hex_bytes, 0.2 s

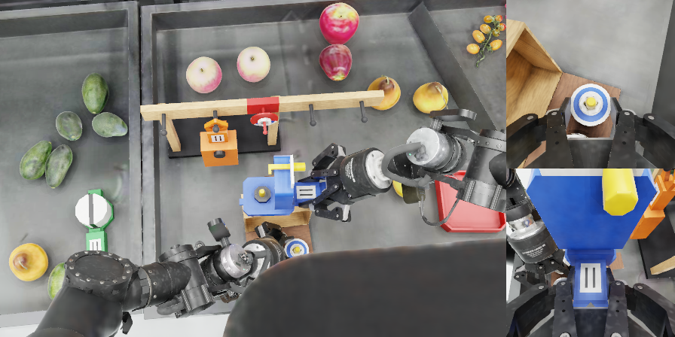R 96 844 245, -62 79 -1, -1 0 100, 39. L 88 1019 168, 51 83 24, 42 0 -91, 52. Camera 1053, 0 94 33, 100 0 0

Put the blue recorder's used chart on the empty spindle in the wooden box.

800800800800800800FFF7EA8018238008008007A2
